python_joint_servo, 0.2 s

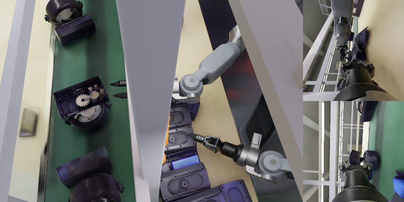R joints -49 82 -12 78 107 39 -4, 679 -69 161, 100 -6 1, 1 -3 -100, 81. L joints 100 -63 -19 -107 68 -12 -8, 405 106 65, 82 -54 -18, -23 -4 -97, 10. Camera 593 441 992, -5 -47 -88, -99 11 0
right.servo_j([-0.863, 1.437, -0.204, 1.354, 1.867, 0.689, -0.069])
right.gripper.move(0.081)
left.servo_j([1.743, -1.098, -0.328, -1.860, 1.188, -0.209, -0.148])
left.gripper.move(0.010)

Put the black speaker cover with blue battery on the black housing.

right.servo_j([-0.872, 1.435, -0.206, 1.366, 1.864, 0.693, -0.068])
left.servo_j([1.743, -1.098, -0.326, -1.857, 1.192, -0.203, -0.136])
left.gripper.move(0.000)
